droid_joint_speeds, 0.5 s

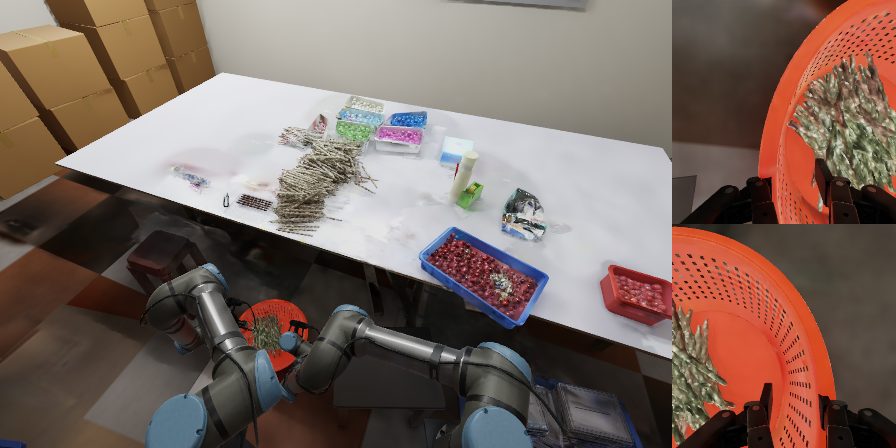R joints -27 -202 -46 -13 69 73, 512 196 117, 40 -5 -91, -19 -98 -3, 42. L joints -52 -194 -65 -15 75 49, 573 501 116, 12 -26 -96, -19 -95 23, 42. Camera -109 -2 1603, 70 2 -72, 4 -100 0

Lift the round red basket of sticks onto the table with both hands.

[-0.01, -0.03, 0.04, -0.01, 0.00, -0.01, 0.98, 0.00, -0.02, 0.02, 0.00, 0.00, 0.00, 0.98]
